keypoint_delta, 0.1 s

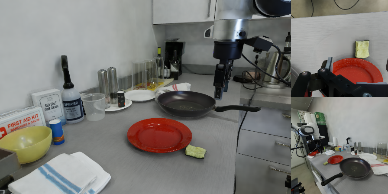R 231 177 511, -1 100 1, -55 0 -84, 85. Camera 387, -1 33 94, 100 2 0

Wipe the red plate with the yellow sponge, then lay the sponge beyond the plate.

R446585499497502495504496490
